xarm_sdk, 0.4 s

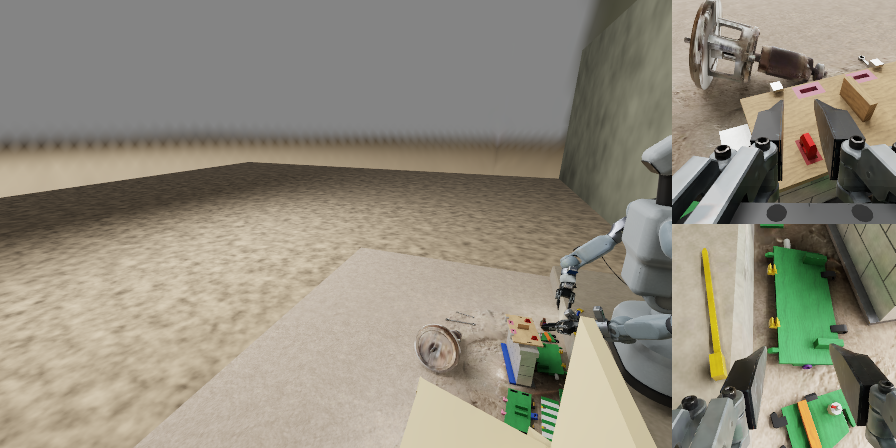R 231 -253 225, 9 71 -70, 99 -2 10, 44. L 361 147 310, 90 -20 -37, -21 -98 3, 20. Camera 602 1836 1219, 44 -86 -28, -89 -45 0
right.set_servo_cartesian([230.9, -253.0, 224.8, 171.6, -44.7, 94.7])
right.set_gripper_position(368)
left.set_servo_cartesian([361.2, 147.2, 309.6, 176.0, -68.0, -8.4])
left.set_gripper_position(170)

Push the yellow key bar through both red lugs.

right.set_servo_cartesian([184.2, -256.0, 193.6, 176.5, -36.0, 98.5])
right.set_gripper_position(375)
left.set_servo_cartesian([371.0, 195.8, 321.9, 177.8, -72.2, -20.3])
left.set_gripper_position(160)
